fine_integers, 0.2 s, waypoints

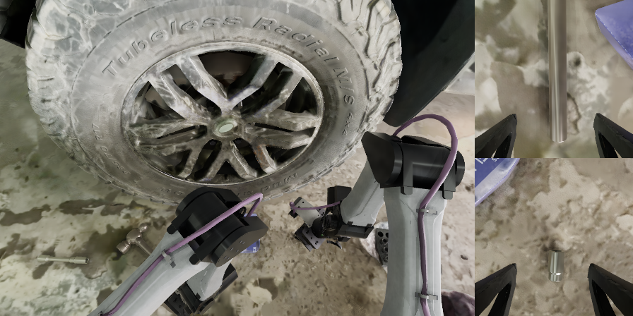R 337 -219 93, 31 29 -91, 71 -71 1, 62. L 177 134 60, 27 33 -91, 78 -63 0, 66. Camera 45 -3 872, 59 -1 -81, -1 -100 1
33733,-21916,9261,-27005,-11239,-6053,6226,17749,13429,5987,-26168,-12527,-5776,6643

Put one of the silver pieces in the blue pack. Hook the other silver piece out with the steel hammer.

33333,-21913,6861,-26870,-11082,-5946,6228,17759,13619,6171,-26041,-12394,-5803,6568
